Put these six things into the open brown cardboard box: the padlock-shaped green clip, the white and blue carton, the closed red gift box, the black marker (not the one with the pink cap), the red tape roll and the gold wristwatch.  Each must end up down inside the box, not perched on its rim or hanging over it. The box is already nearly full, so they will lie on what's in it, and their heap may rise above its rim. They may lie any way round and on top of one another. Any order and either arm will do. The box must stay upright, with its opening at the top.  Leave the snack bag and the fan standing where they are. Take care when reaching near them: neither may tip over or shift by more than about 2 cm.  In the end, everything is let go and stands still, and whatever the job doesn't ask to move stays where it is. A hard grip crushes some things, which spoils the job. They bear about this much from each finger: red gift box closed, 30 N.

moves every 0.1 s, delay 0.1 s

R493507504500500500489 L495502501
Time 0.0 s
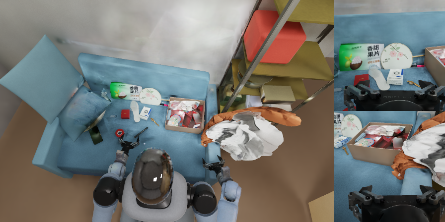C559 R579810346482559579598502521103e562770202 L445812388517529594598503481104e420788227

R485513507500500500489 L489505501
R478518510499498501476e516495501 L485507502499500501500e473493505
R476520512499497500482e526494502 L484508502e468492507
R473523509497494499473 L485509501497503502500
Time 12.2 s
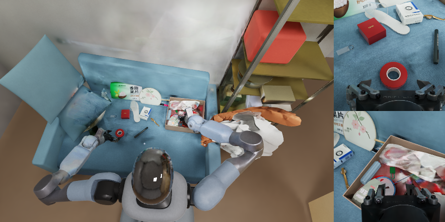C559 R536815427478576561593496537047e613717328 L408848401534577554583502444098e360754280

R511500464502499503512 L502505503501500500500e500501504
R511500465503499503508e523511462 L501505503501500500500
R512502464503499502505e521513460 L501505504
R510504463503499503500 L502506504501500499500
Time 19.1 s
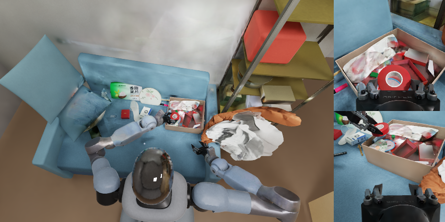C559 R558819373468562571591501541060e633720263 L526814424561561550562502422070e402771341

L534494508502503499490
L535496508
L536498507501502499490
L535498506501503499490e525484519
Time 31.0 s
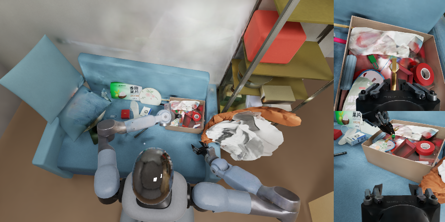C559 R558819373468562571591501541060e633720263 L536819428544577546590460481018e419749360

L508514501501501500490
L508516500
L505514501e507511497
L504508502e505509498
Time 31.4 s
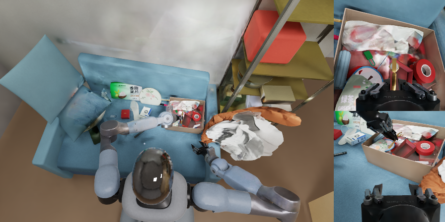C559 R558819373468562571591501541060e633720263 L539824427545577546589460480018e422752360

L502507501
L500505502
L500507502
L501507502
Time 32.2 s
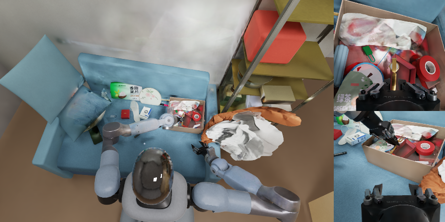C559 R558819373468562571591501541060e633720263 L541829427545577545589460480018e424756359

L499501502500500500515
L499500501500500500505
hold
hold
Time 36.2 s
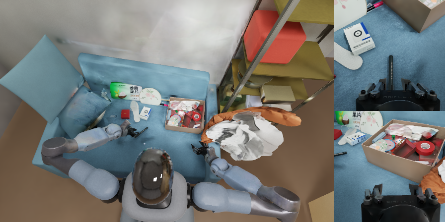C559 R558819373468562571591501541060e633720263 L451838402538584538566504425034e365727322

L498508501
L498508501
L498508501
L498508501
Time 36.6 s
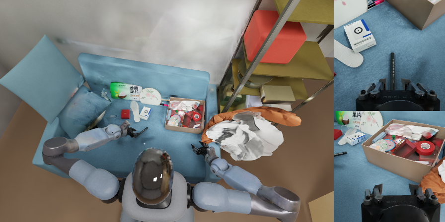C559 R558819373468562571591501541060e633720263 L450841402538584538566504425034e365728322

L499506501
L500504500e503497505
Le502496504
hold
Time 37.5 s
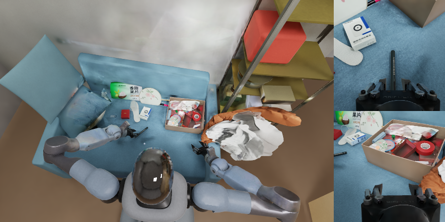C559 R558819373468562571591501541060e633720263 L449844402538584538566504425034e366728324

hold
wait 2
L503506502
L506513505
L508520506
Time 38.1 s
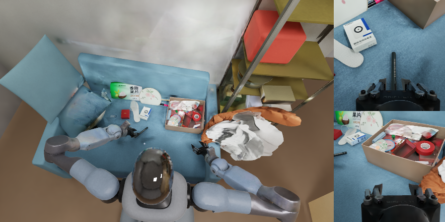C559 R558819373468562571591501541060e633720263 L450844404538584539566504425034e367728325

L508521506
L507519505
L505516504
L503513504
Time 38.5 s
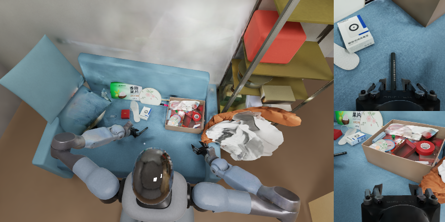C559 R558819373468562571591501541060e633720263 L454851407538584538566504425034e371732331

L502507502
L502506501
L502506502
L503508502
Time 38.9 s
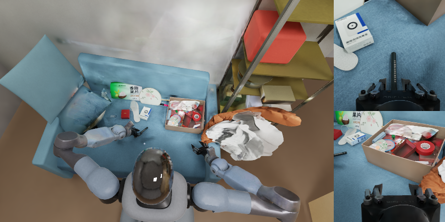C559 R558819373468562571591501541060e633720263 L455854408538584538566504425034e373733333

L503507502
L503507501
L502506501
L501504500500499500466
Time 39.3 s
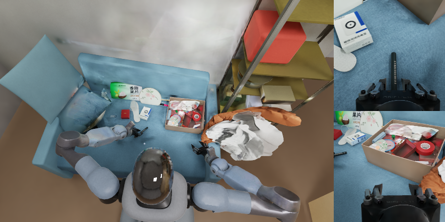C559 R558819373468562571591501541060e633720263 L456856409538584538566504425034e374735334

L500502500500499500466
L501501499500500500477
L501501498500500500489
L501500498500500500489
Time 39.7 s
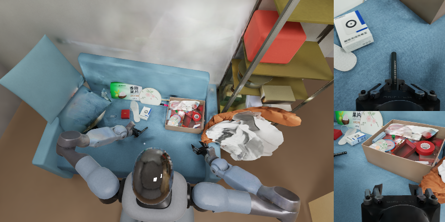C559 R558819373468562571591501541060e633720263 L456857409537584539567505426012e375735335

L501500498499501499489
hold
L498500501
hold
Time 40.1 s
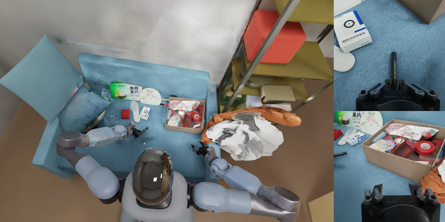C559 R558819373468562571591501541060e633720263 L456857409538584538566503425012e374735335

hold
L500490499
L500479499
L510462504502502500490
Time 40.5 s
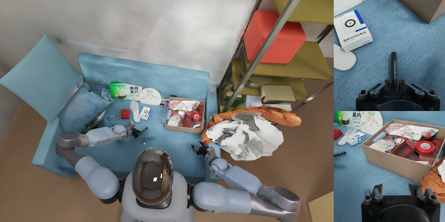C559 R558819373468562571591501541060e633720263 L455855408538585538566504425012e374734334

L519453508503505501490
L530451513505510501490
L534454516507513501490
L535463515507512501490
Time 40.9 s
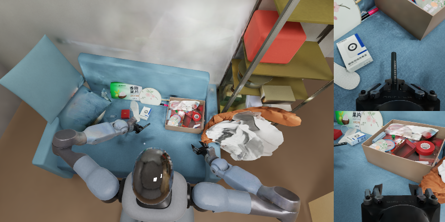C559 R558819373468562571591501541060e633720263 L462839412540583538559508420012e373728334

L533471515506511502490
L531478513505510502490
L529480515505509501490
L528483515504509502490
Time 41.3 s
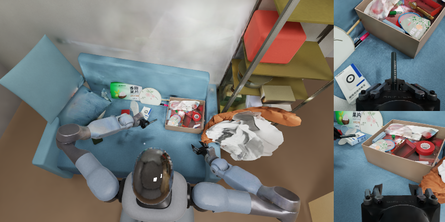C559 R558819373468562571591501541060e633720263 L475828417544581538546516413012e378724341

L528483516504509502490
L529483516505509502490
L528485516505508501490
L530486516505508501490
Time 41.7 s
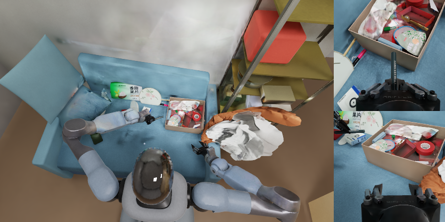C559 R558819373468562571591501541060e633720263 L487823423546581537534523409012e386722347

L530487517505509502490e525489517
L531487516505509502490e527489517
L528489517505508502490
L528491516504508502490
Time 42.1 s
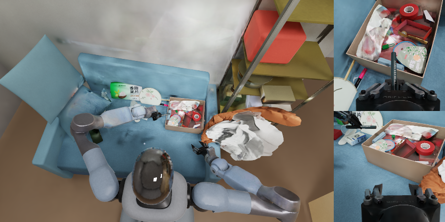C559 R558819373468562571591501541060e633720263 L499818429549579536522529407012e395719354

L529492516504509502490
L529492517505509502490
L528494517505508502490
L529495517505508502490
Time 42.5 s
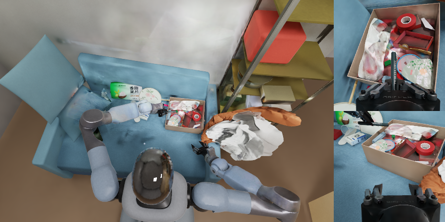C559 R558819373468562571591501541060e633720263 L511815435552578534509535407012e406718360

L529497517505508502490
L529501517504508503490
L529505516504508503490
L527510515504507502490e530517507
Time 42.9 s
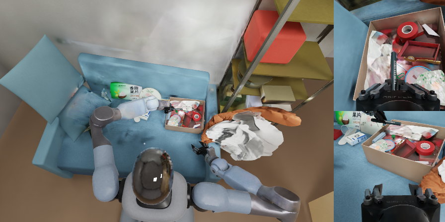C559 R558819373468562571591501541060e633720263 L524814441554577533496541409012e418718364

L522515514503506502490e526521505
L514511508
L510511506
L508512506501501500490
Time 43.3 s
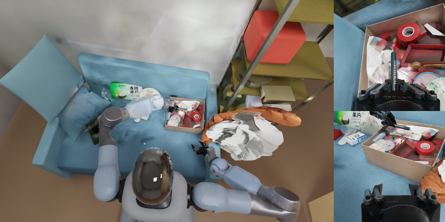C559 R558819373468562571591501541060e633720263 L532818445555578532489544411012e428724366

L510515503
L506513504
L503510503
L501509502e502512499
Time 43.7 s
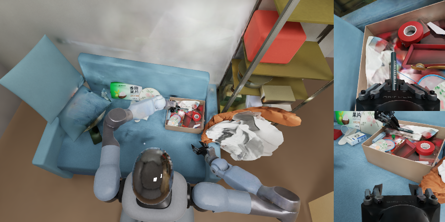C559 R558819373468562571591501541060e633720263 L535822447555577532488545411012e432728367

L501509500e501513499
L502508499
L500508501
L501507501
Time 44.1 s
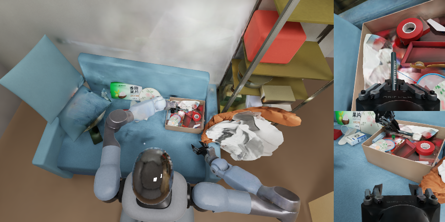C559 R558819373468562571591501541060e633720263 L535826447555577532488545411012e433731367

L502506500
L501503500500501500517
L500501500500501500517
L499501500500500501514e498506499
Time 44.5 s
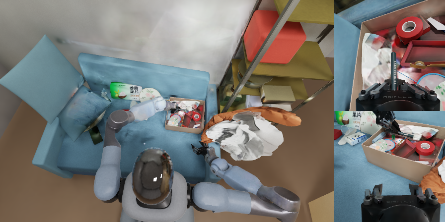C559 R558819373468562571591501541060e633720263 L536827448555577532488545412019e434733366

Le498506499
hold
hold
hold
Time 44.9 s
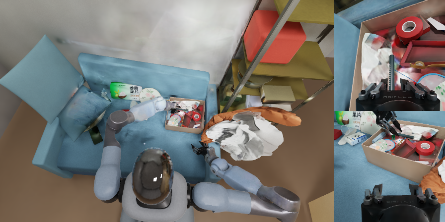C559 R558819373468562571591501541060e633720263 L536827447555577532488545411028e434734366

hold
hold
L496489498
L492479495
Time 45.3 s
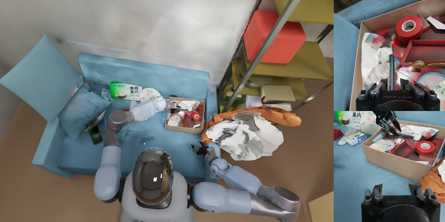C559 R558819373468562571591501541060e633720263 L535827447554578532488545411028e432733366

L483470495499495498507
L476469493498491496507
L471476491497488495522e455498491
L471481490496485495518e458503489
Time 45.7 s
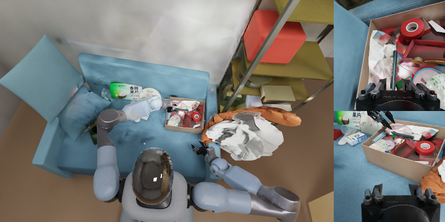C559 R558819373468562571591501541060e633720263 L526818446553577535498543410036e420729364

L472488488495484494529
L471494488495484494520
L468499490495484495529
L468502490495484495520
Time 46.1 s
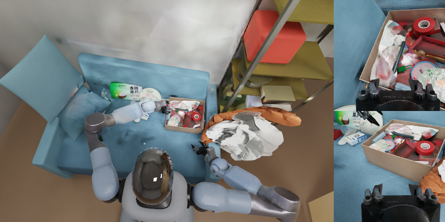C559 R558819373468562571591501541060e633720263 L512813443549575543523537410068e405731359

L468504492495484494529
L468507492495484494520e475504486
L467509493495483495513e478501487
L466510494495484496500
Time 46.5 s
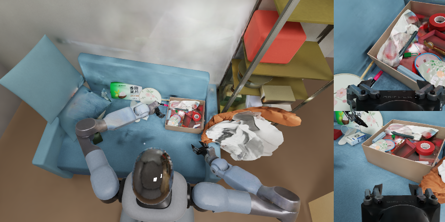C559 R558819373468562571591501541060e633720263 L499815440544575550548528417099e394735352

L467512495495484495500
L467513496495483495500
L468514496495483495500e486502489
L468514497495483495500e488498491
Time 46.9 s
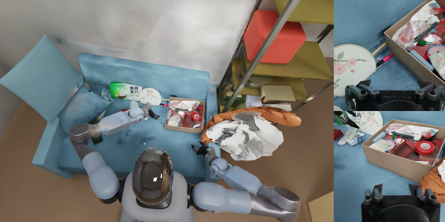C559 R558819373468562571591501541060e633720263 L485820439536576555569518430101e387738346

L467516499496483496500
L468517501496483495500
L470521501495483495500
L471520505495484496500e497504496
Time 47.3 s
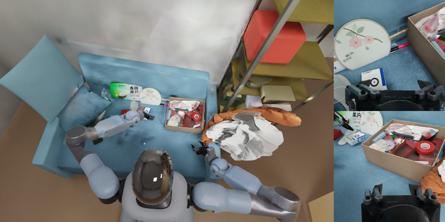C559 R558819373468562571591501541060e633720263 L472826438528577558585508448101e383739342

L480515505497489497500e499499499
L483514507499494499500
L486513508499495499500
L486515507499496499500
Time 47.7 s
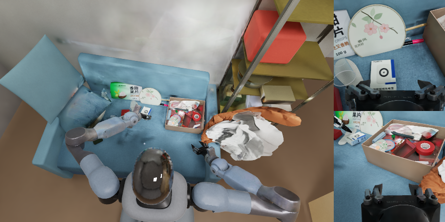C559 R558819373468562571591501541060e633720263 L464832440523578558592503460101e382741341

L490514505499497499500
L491511504
L495507502
L497506502
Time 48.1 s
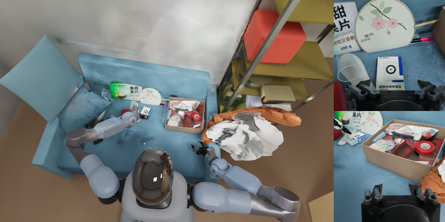C559 R558819373468562571591501541060e633720263 L460836442522578558593501463101e382742341

L497507503500499500500e504496505
L497508503e504496505
L496506505
L497504506
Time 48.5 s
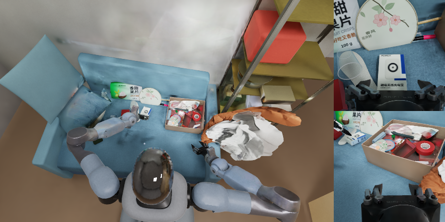C559 R558819373468562571591501541060e633720263 L459839442522579558593501464101e383741342

L498503504
L499502502
L500502500
hold
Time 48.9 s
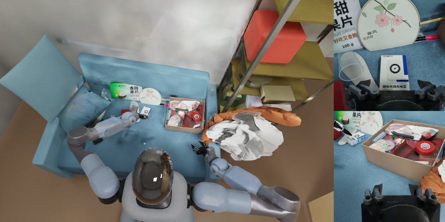C559 R558819373468562571591501541060e633720263 L458840444521578558593501464101e384742343

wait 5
L503511507
L506519513
L505521512500499501500
L502517511
